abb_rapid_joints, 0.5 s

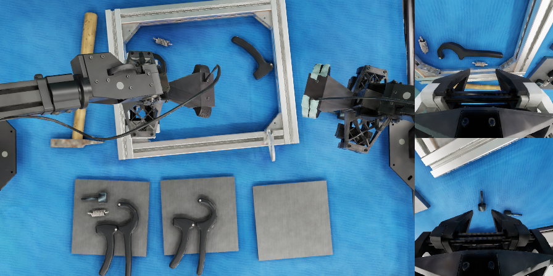R joints -19 -12 61 0 42 -4, 65 -286 38, 0 -1 -100, 96 -26 0, 45. L joints 14 19 16 2 66 12, 94 123 48, -2 21 -98, -100 -2 1, 59. Camera 1 -3 836, 2 -1 -100, -2 -100 1
T_ROB_R: MoveAbsJ [-19.1,-11.9,60.6,0.5,41.7,-4.4], vmax, fine, tool0;
T_ROB_R: g_MoveTo 44.6;
T_ROB_L: MoveAbsJ [14.5,19.2,16.2,2.5,66.4,12.3], vmax, fine, tool0;
T_ROB_L: g_MoveTo 59.3;

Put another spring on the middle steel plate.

T_ROB_R: g_MoveTo 44.9;
T_ROB_L: MoveAbsJ [15.3,19.8,17.0,3.1,64.6,12.3], vmax, fine, tool0;
T_ROB_L: g_MoveTo 60.1;
